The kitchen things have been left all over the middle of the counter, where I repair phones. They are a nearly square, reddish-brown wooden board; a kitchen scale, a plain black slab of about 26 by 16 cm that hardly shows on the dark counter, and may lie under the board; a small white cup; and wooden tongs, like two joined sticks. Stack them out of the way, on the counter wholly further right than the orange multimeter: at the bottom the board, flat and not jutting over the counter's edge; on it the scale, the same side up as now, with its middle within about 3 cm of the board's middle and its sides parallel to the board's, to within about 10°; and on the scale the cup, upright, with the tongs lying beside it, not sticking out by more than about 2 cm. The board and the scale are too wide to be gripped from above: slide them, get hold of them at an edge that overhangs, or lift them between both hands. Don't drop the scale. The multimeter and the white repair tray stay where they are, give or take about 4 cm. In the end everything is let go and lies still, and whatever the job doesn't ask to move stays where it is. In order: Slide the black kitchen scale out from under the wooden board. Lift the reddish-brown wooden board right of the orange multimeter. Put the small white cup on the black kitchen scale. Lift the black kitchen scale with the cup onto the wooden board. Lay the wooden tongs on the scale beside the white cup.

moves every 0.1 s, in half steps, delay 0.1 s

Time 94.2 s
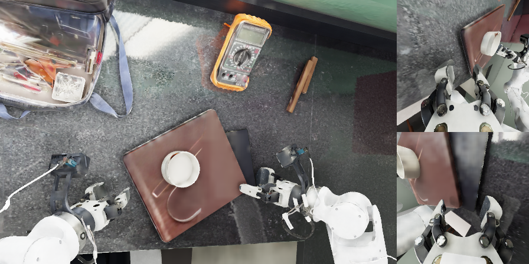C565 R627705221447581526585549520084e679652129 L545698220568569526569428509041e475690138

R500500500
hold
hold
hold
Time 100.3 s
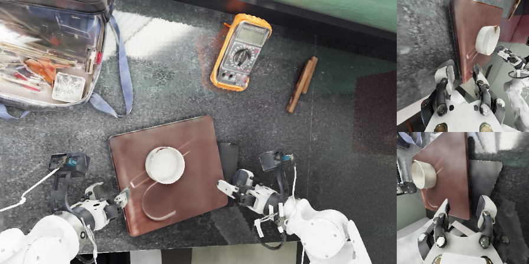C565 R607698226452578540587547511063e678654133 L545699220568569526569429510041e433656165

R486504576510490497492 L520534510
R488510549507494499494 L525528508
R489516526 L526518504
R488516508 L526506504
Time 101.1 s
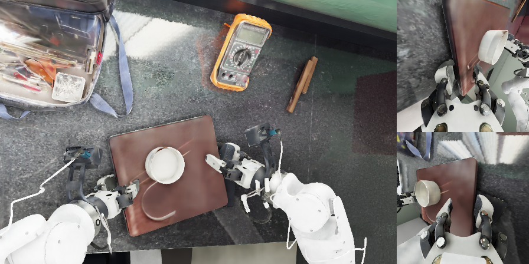C565 R600700239451576543587545520052e671664145 L552706223567570526570429510041e440661170

R485502494 L519492501
R485498494 L518484499
R486492492 L517478496
R486482492 L518466494
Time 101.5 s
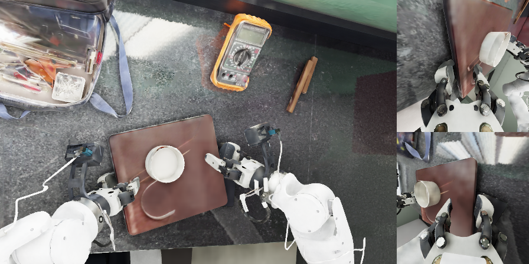C565 R600700239452576544588544519054e671664145 L552706224565571526571430511041e440661171

R488474493 L518456494502502494500e496482516
R490480494 L518464494503502493500e496484516
R489494491 L516478493502504494500
R487500488 L516484492502504494500
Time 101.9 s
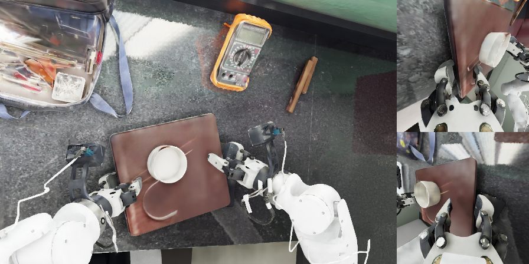C565 R600696240452576544588544519054e671664146 L552702224565571527571430511042e440659173

R487500490 L516484492502504494500
R489500491 L516486492500504494500
R489502491 L516484492500504494500
R487502490 L516484492500504494500
R487502490 L516486492500504494500
R498500488 L527478492500504494500
R510500487 L537472489
R534500486 L561472488502504494500
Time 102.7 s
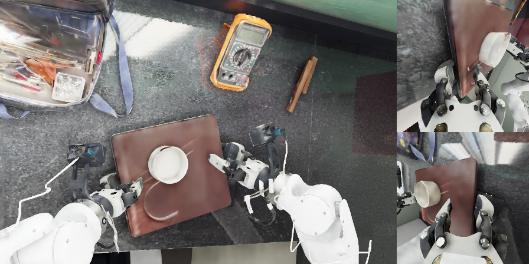C565 R601696239452576544588544520054e672663145 L554702224565571527571430511042e441660174

R553504483497500501500 L580474490502506494500
R573506480497504501500 L598476488500508494500e563518556
R581506477497504501500 L607480488500510494500e572512562
R584508474496504500500 L610482489502512494500
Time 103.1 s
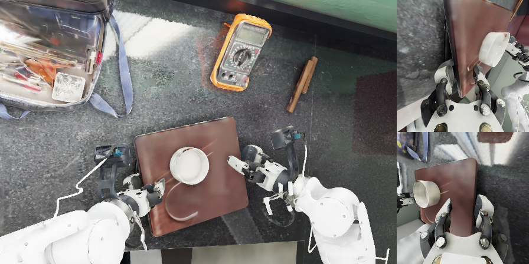C565 R617695237453576546588544518054e678654137 L569700223566571525571431510042e453665182

R584508474496504500500 L609484486502510494500
R584506474497504501500 L610482485502510494500
R585508472497504503500e509468458 L610482485500510494500e584494547
R585510472495504502500e494512461 L610482485500510494500e584484549
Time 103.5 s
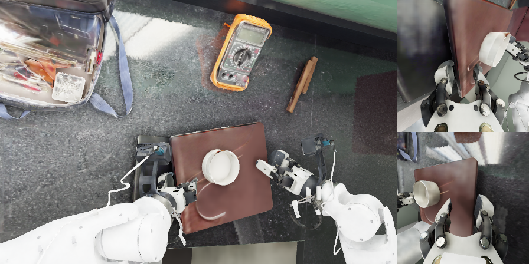C565 R634695235455576548589543515055e682644129 L586701222567571522572431507042e468667190

R584510474495506502500 L609482486502510494500
R585506477497506503500 L611480487503510493500
R584504478 L611480487503508493500
R584504478498504504500 L609480486502508494500e589466530
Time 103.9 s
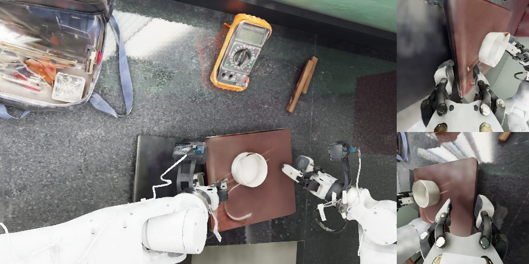C565 R656695230457576549589544511055e680647123 L607701221568571519572431503042e487664197

R584504480497506501500 L609480486500508494500e589456530
R584504480499506502500 L608480490502510494500
R584504480498504504500 L609480488502510494500
R579504482497504503500 L605480487502508494500
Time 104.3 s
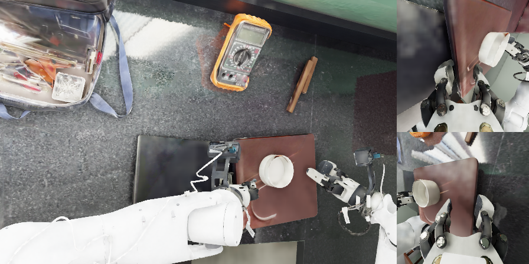C565 R676696227459576551590544507055e680648121 L627701219568571515572431500043e504658201

R573500485497504503500 L600480489503506493500
R559500487498504504500 L584480489503506493500e572458499
R548502487 L572480488502506494500e561456499
R534506490499502502500e510470508 L558484489504506495500
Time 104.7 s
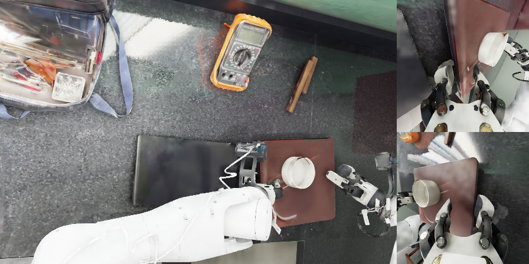C565 R689696225461576552590544504055e681645123 L640701219569571514572430499043e517653200

R527510492e510468508 L553488487502506494500
R515524491 L540498486500504494500
R507532494 L533502488500504494500
R498534495 L522506488
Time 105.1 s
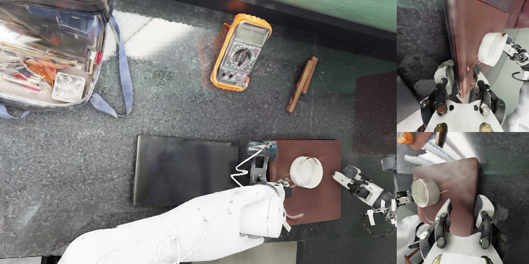C565 R696699224462576553590544502055e682641125 L646703219570571513572430497043e524650198

R493530497 L519506486
R492522499 L517500485
R492516499 L517494485
R492508499 L517488485
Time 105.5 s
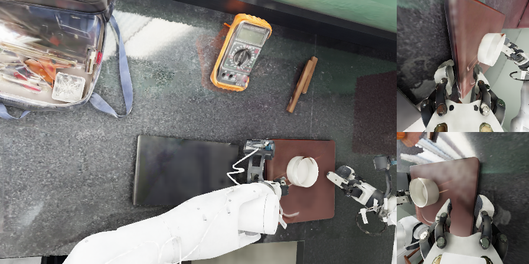C565 R696704223462576552590544502055e683639126 L647706219570571513572430497043e526651197

R491506496 L515486485
R491506496 L516486483
R491506496 L516486483
R491506496 L517484485e506490502
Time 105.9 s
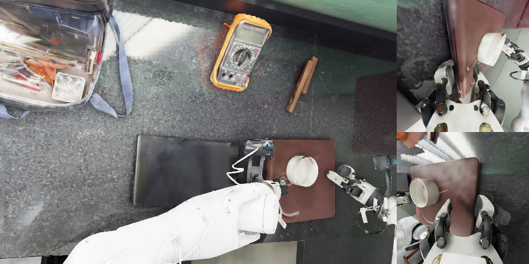C565 R696704224462576553590544503055e683639126 L647707219570571513571430497043e526651197

R491506496 L517484485e506488502
R492506494 L516482487
R492506494 L516482487
R492506494 L517482485
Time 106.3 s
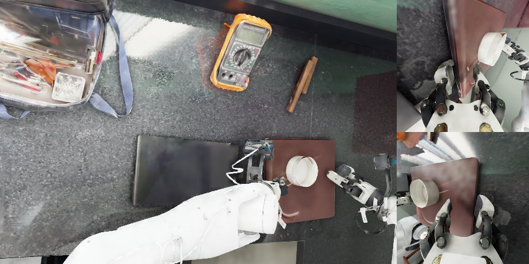C565 R696704224462576553590544503055e683639127 L647707219570571513571430497043e526650197

R495506496 L511486489
R497504497 L505490493
R501502498 L499494493
R505502498 L494496493
R512500498 L493498495
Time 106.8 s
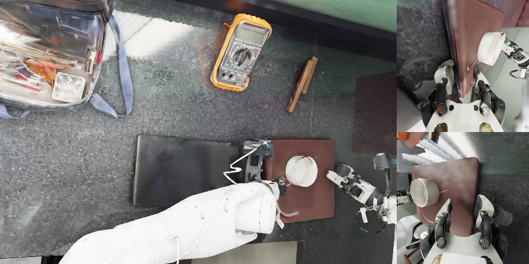C565 R696704224460575552589545504053e683637128 L646707219571569512570429496042e524651198

R514500497 L490498498
R517498496 L488494497
R514496497 L490490498
R510480496 L486464498
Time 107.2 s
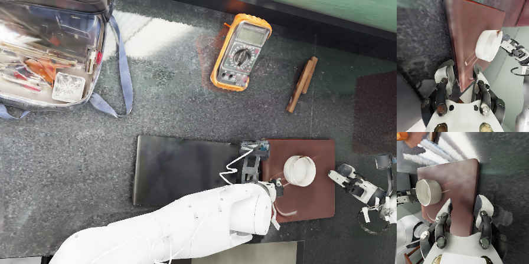C565 R697703224460575552589545504052e683636128 L644706218572569512570428495041e520651200

R507466494 L477440504
R497448497500500496506 L454440507
R489438495500500494506 L429456510
R469448496508498486520 L393480514502502501500e391484535
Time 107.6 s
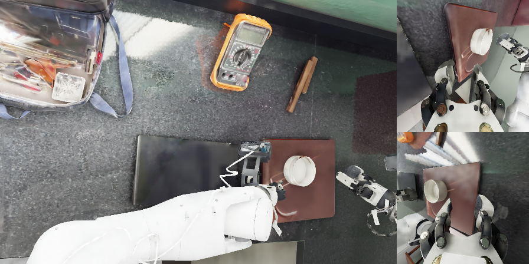C565 R697694224461576551590543504056e682640125 L636697219571569512570428496041e512649203

R451472493514496477517 L373490515e370478531
R437492489514496477524 L358500520506502502500
R435498491514496476516e471538443 L358500515504504500500
R435504491513494473522e473526446 L358500515
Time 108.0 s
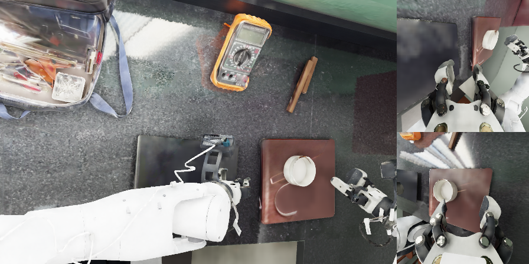C565 R684689223473576559596526510087e676652114 L607695223572568511569428493041e483646207

R434510486511494474515 L355502516504502502500
R436508487512496475521 L358500515
R437506489512496475514 L358500515501502503500
R452506491508496481513 L357500517501502503500
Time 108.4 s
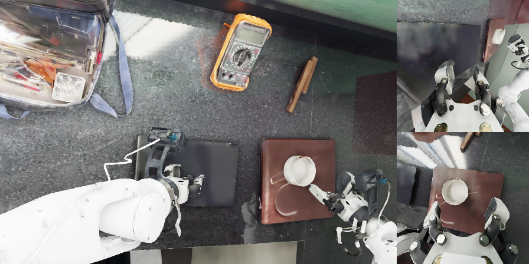C565 R671690221486574566599505515113e670658105 L578695226572569511570429490041e457639201

R466506493505498487507 L356500519504502502500
R487506495500500494500 L375502516
R495508496 L393502514
R503508497 L425500508500500500500
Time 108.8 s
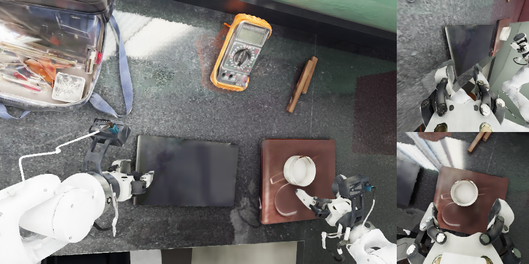C565 R666690220488572568599500517119e668659102 L554695229572569511570429488041e440633190

R505506498 L448500507
R505506498 L476500501
R505506498 L491500501
R503506497
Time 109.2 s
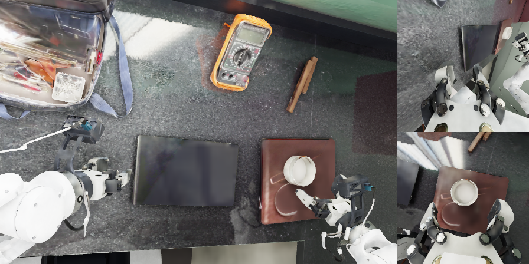C565 R666690220488573568599500517119e668659102 L545695230572569511570430488041e435630185

R503504499
hold
hold
hold
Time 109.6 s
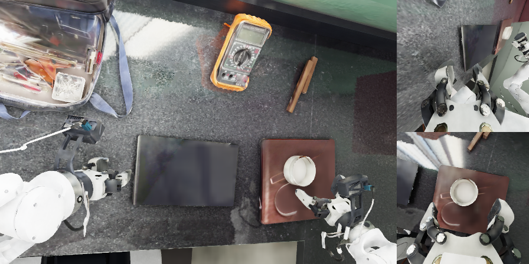C565 R666690220489573567599500517119e668659102 L545695230572569511570430488041e435630185

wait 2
R498516510
R497530518
R493542527502500501493
R492548531502500501493
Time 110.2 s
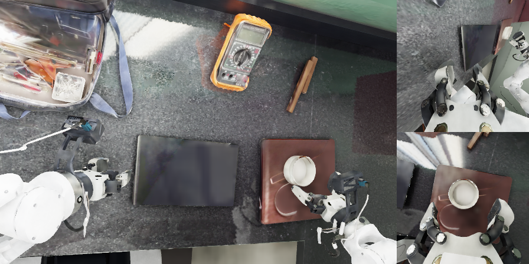C565 R666695223489573567599499516118e669659104 L545695230572569511570429488041e434630185

R491546527499498502492
R495536524
R498518514500500500474
R498504506500500500475
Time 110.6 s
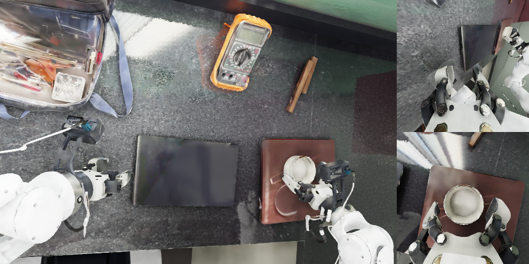C565 R665703228488573567599500517105e671658108 L545695230572569511570429488041e434630185

R499498502501500498485
hold
hold
hold
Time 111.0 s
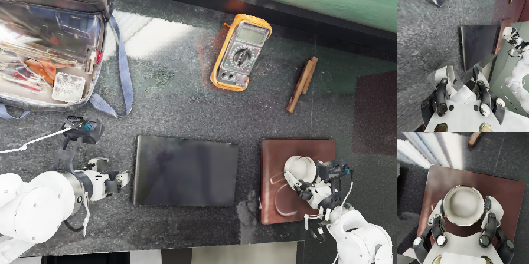C565 R665704228489573567599499517088e671658108 L545695230572569511570429488041e434630185

R497498501502500501473
R497498501502500501473
R500500500500500500474
hold
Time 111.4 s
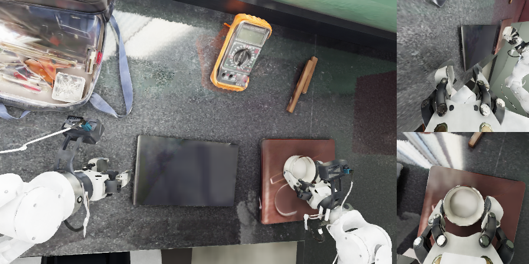C565 R665703228489573567599499517087e672658108 L545695230572569511570429488041e434630185

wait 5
R493480501
R488460502
R437460511502494501490
R391476514502490501490
R361492512500484500490
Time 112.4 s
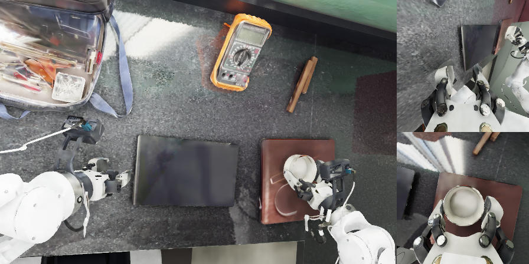C565 R657698229489573567598499517087e673657110 L545695230572569511570429488041e434630185

R363498513500486500490
R362498515500486500490e523486566
R362498515500484500490e519492579
R362496515502484501490
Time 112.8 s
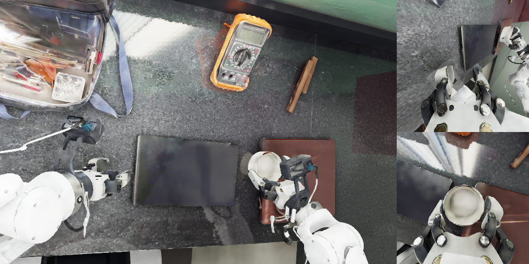C565 R630698232483574565597500526087e676655121 L545695230572569511570429488041e434630185

R363494517503486499490
R359492518502486501490
R354486520503484503490
R361488517503486503490
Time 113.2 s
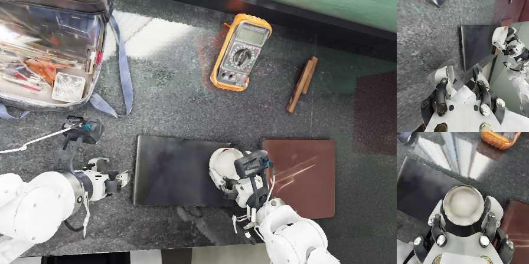C565 R603698235478574564594499534087e671665138 L545695230572569511570429488041e434630185

R370494516501488503490
R399506510499490502490
R425514508501492503490
R464526505
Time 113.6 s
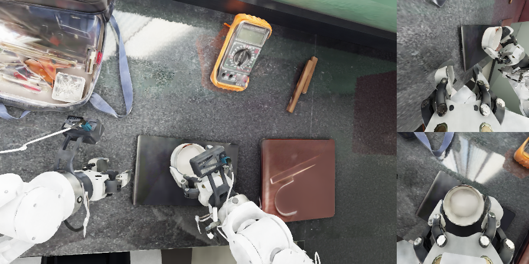C565 R581698237473573563591499541087e659676152 L545695230572569511570429488041e434630185

R487530501
R498520499
R497508497e505496504
Re504494506
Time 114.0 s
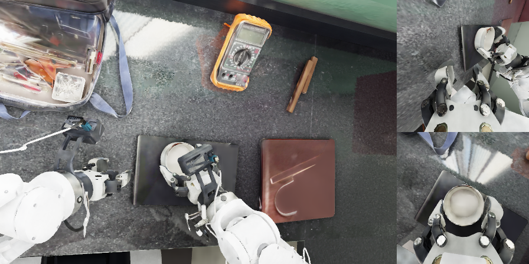C565 R578703237472573562591500542087e657677153 L545695230572569511570429488041e434630185

hold
hold
hold
R500500500500500500509
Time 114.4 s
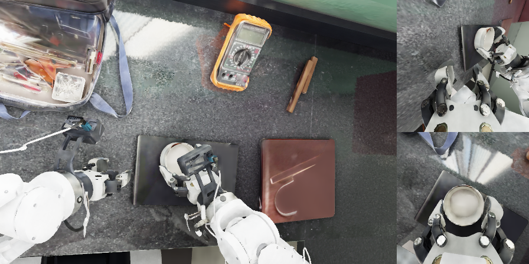C565 R578703237472573562591499542087e658677153 L545695230572569511570429488041e434630185

hold
hold
hold
hold
R501496498500500500514
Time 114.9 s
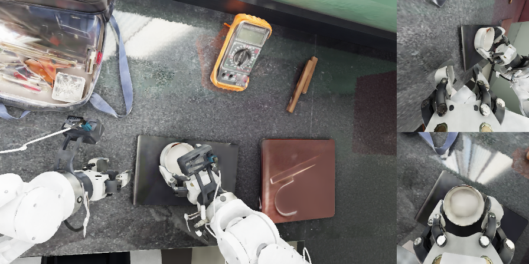C565 R578703237472573562591499542088e658677153 L545695230572569511570429488041e434630185

R502492496500500500512
R515460480497502501516
R528428468497504503509
R562446471490516513491
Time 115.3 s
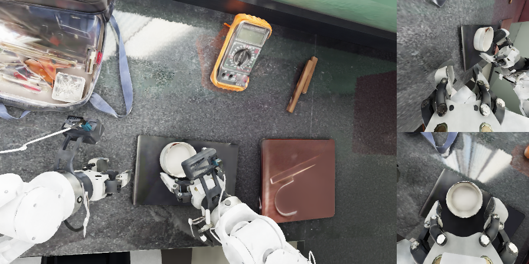C565 R580695233472574561591502540107e662674150 L545695230572569511570429488041e434630185

R589484472480526522487e561456436
R611512472473532524476e560450417 L502500501
R619516473473534524483 L504500500
R614520475475534524477 L529510497
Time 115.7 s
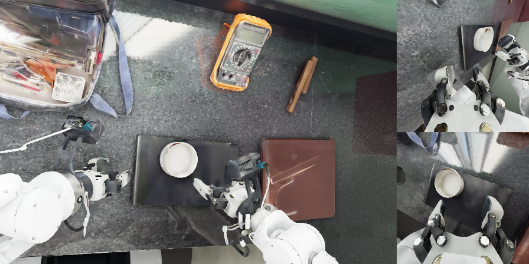C565 R600694228468578553595525519080e671666139 L545695230572569511570429488041e436631186

R607520477476532521485 L556520495
R579518481481524514486 L558524489
R555512488487516510493 L547522491
R525508493493508506500 L526514495
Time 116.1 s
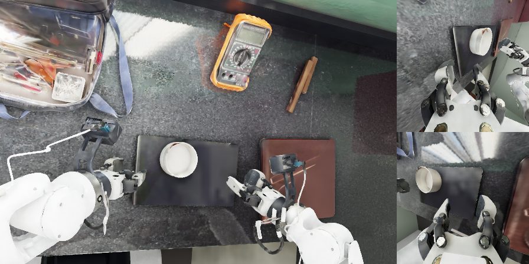C565 R615696225468581549593537500062e674662127 L554698230572569511570429488041e440633190

R510504497 L508506497
hold
hold
hold
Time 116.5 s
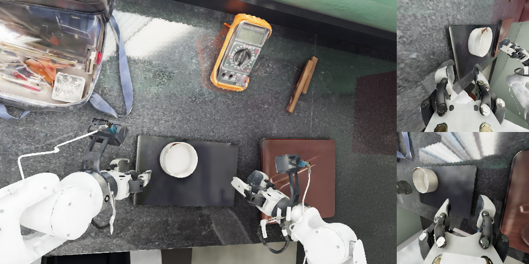C565 R617697224468582548592538497060e674662125 L557699229572569511570429488041e442635192

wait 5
R500512500 L502516501
R500522500 L502532501
R502536501 L504534500
R501542498 L507526499
R492532499 L516514498
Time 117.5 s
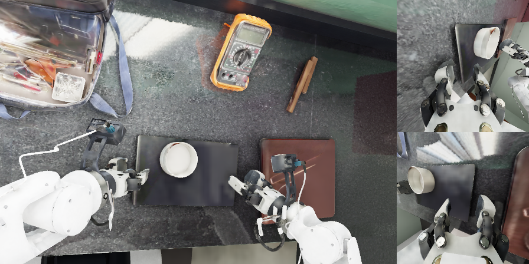C565 R617702225468581548592538497060e673663124 L557705229572569511570429488041e443637192

R485520500 L525506497
R479510504 L526500495
R477504504 L523498496
R481500503 L519496501
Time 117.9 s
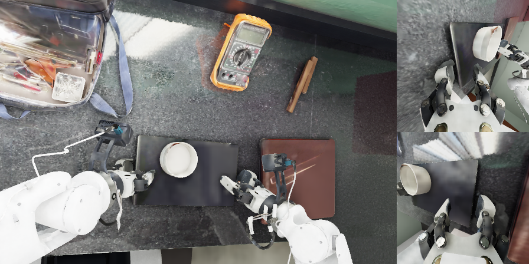C565 R614706224468582548592538497060e672665125 L561706229571569511570430488041e446638194

R483498504 L517494501
R486496503 L516488498
R482494501 L519484497
R483486499 L519474497
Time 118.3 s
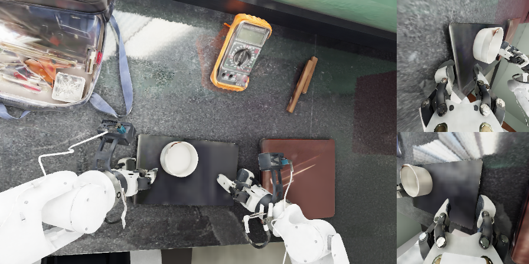C565 R613706225469582548593537495061e671666127 L562707229570570512571431489041e447639195

R484478498 L518464494
R484470496 L518452494502504494500
R484464496 L516448492502504494500
R484474496 L516460492502504494500
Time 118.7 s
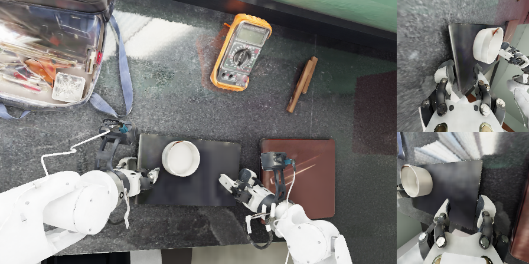C565 R613702226470582548593537495061e672666128 L563703230569571512572431490042e447638196

R484486496 L516472492502504494500
R484494496 L516480492500504494500
R484494496 L516480492500504494500
R485494494 L516480492500504494500
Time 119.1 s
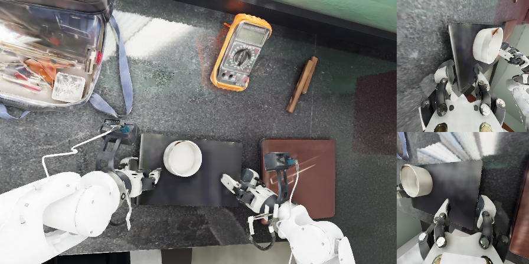C565 R613701226470582549593537495062e672665128 L563702230569571512572431490042e447637196

R485494494 L516482492502504494500
R485494494 L516482492502504494500
R485494494 L516482492500506494500
R485496494 L517482490500506494500
R484494496 L516482492502504494500
R484494496 L516482492502504494500
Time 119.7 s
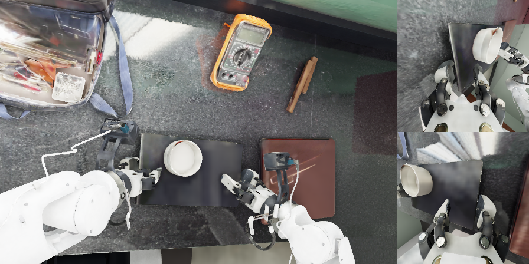C565 R613701226470582548593537495062e672665128 L563702230570571512572431490042e447637196

R484496496 L515482489502504496500
R483496493 L515482489500504496500
R485496494 L517482490500504494500
R484494496 L517482490500506494500
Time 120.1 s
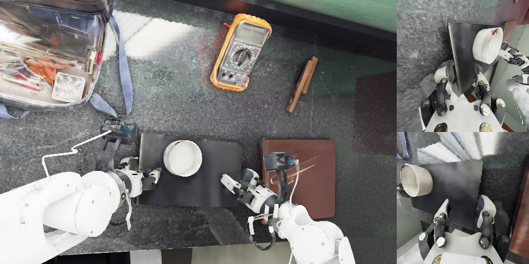C565 R613701226470582548593537495062e672665128 L563702230569571513572432490042e447637196

R484494496 L516482492500506494500
R484494496 L517482490502504494500
R484496496 L517482490502504494500
R484496496 L516482487500504494500
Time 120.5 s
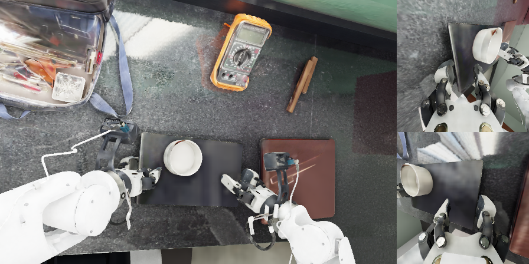C565 R613700226470582548593537495062e672665128 L563702230569571513572431490042e447637196

R484496496 L516482487500506494500
R484494496 L517482490500506494500
R486494497 L517482490500504496500
R486494497 L517482490500504496500
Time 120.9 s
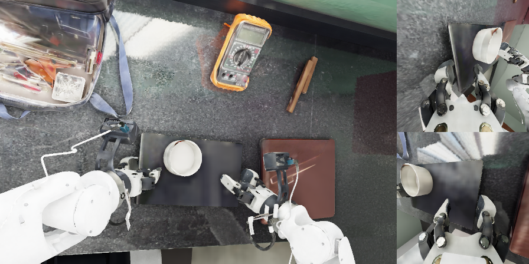C565 R612701226470582548593537495062e672665128 L562702230569571512572431490042e447637196

R486494497 L517482490502504494500
R486496497 L517482490502506494500
R486496497 L517482490502506494500
R487496495 L518484488500504494500
